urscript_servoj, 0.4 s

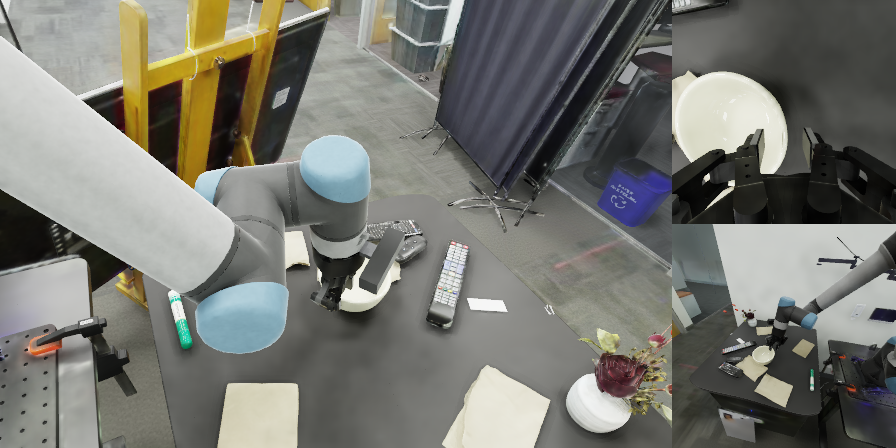R joints -201 -66 116 -148 -80 35, 580 -28 85, 18 13 -98, -80 -56 -22, 36. Camera 336 -394 613, 39 65 -66, 89 -45 8
servoj([-3.5023, -1.1536, 2.0333, -2.5772, -1.3888, 0.6095])
rq_move(147)

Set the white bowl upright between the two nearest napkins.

servoj([-3.4899, -1.0975, 2.0368, -2.6378, -1.3910, 0.6207])
